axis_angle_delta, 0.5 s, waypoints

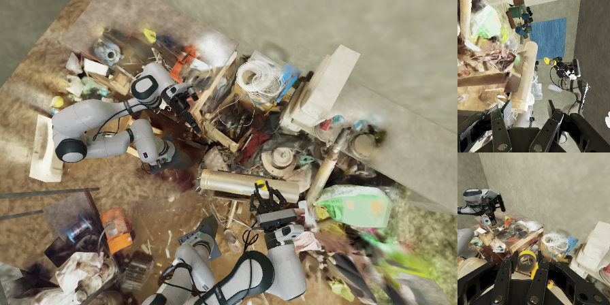R 452 -102 653, 20 87 -45, 97 -23 -2, 41. L 310 219 583, 21 -96 -17, -3 -18 98, 71. Camera 346 -29 1394, 6 13 -99, 91 -41 0

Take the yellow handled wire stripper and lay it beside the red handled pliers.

right position: -4.9 8.1 0.1; rotation: 0.93 -0.38 0.01 8.8; gripper: 0.0
left position: 3.0 -7.5 3.2; rotation: -0.75 0.61 0.25 18.6; gripper: 7.2
